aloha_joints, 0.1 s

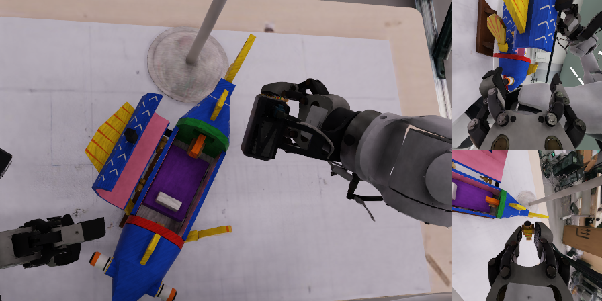R joints -8 -43 -26 -117 -58 17 37, 390 -59 220, 55 44 -71, 83 -20 52, 26. L joints 92 -37 -54 -84 -30 -39 -48, 232 178 174, 20 -95 -24, 1 -24 97, 89. Camera 147 199 852, 26 -28 -92, -8 -96 27
[1.613, -0.639, -0.937, -1.464, -0.528, -0.676, -0.832, 0.74, -0.134, -0.753, -0.456, -2.049, -1.011, 0.302, 0.640, 0.21]

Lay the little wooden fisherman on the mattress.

[1.613, -0.639, -0.937, -1.464, -0.528, -0.676, -0.832, 0.74, -0.063, -0.815, -0.463, -2.073, -0.991, 0.169, 0.713, 0.00]
